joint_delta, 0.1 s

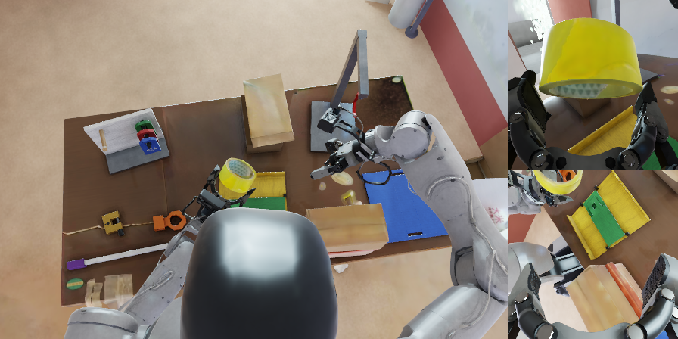R joints 2 -41 6 -77 30 -30 73, 463 -142 285, -9 72 -69, 78 -38 -50, 119. L joints 94 -77 -65 -97 92 2 25, 434 69 202, 86 -45 23, -43 -89 -16, 102. Camera 74 -3 1224, 35 2 -93, 10 -99 1

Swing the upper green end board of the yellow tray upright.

R514498474496500492484501 L545512467451465507461460
